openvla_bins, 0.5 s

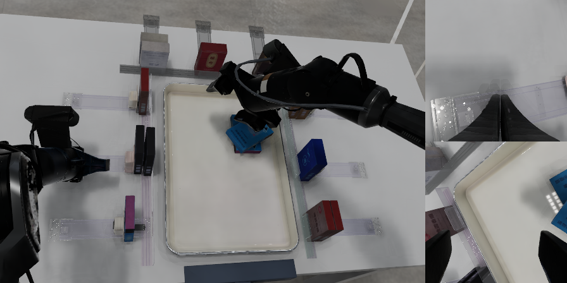R 29 -77 742, -56 4 83, 65 65 40, 72. L -240 34 734, 9 -2 100, 100 4 -9, 0. Camera 719, 21 -45 -87

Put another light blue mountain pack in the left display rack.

163 134 154 68 152 146 180 128 127 128 128 128 127 0
